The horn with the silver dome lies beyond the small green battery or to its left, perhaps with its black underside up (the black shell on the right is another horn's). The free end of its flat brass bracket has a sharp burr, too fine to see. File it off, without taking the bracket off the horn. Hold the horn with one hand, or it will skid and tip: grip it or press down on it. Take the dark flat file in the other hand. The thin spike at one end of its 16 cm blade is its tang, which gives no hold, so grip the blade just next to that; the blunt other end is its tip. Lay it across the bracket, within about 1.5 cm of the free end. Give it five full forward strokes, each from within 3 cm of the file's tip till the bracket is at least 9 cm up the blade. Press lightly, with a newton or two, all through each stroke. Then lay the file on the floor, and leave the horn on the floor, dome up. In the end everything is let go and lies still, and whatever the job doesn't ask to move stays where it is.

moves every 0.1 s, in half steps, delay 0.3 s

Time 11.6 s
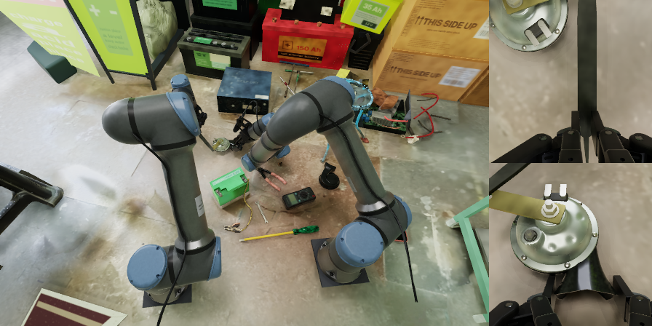C557 R475762450440578520533500595055 L433749460506600498419504441012

L531498459
L531498457
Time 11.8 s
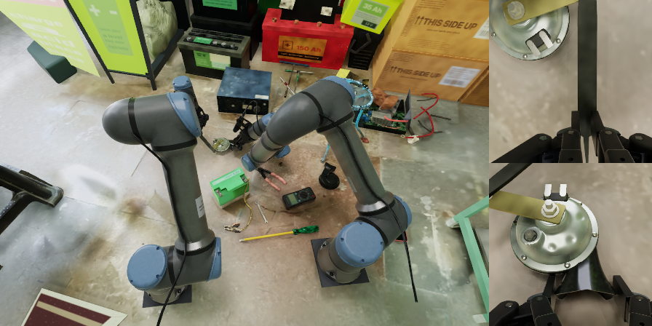C557 R475762450440578520533500595055 L436749457505600499420504441012

L533498458502500502490
L533498458
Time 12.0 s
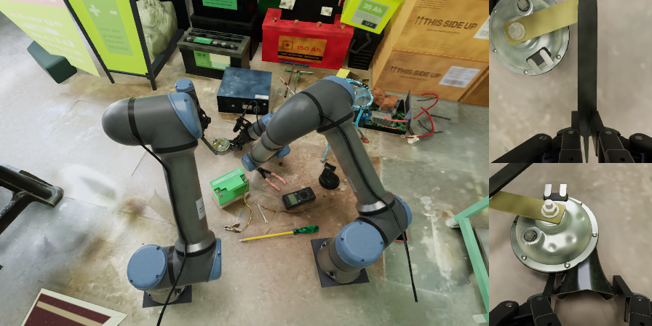C557 R475762450440578520533500595055 L438749455505600500419504441012

L530498461504500503490
L528500463
